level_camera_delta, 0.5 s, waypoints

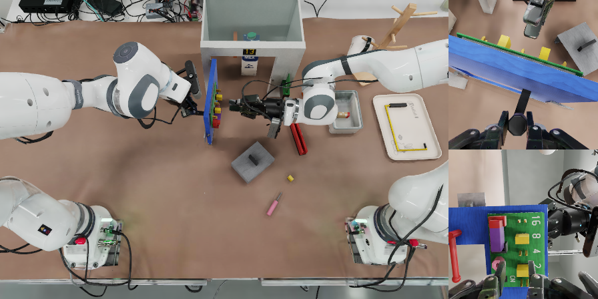R 24 828 483, -99 2 12, -2 -100 0, 29. L -116 832 470, 36 93 8, 24 0 -97, 23. Camera 1043, -1 94 35, 100 1 0

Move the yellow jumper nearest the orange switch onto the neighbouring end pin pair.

R486492523501499503501 L500500500500500500477
